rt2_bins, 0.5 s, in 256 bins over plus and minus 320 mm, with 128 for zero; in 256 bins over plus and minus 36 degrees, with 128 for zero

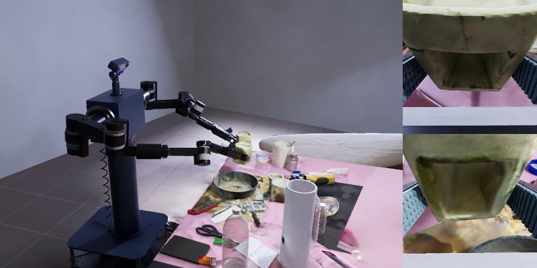R 733 -6 119, 37 80 -47, 91 -41 1, 72. L 680 316 62, 76 36 -54, 42 -91 -1, 76. Base. Camera 1009 -1740 880, -25 90 -34, 96 27 0

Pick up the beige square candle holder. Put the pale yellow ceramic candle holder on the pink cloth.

0 128 128 128 128 128 128 70 128 127 124 128 127 127 56 128 128 128
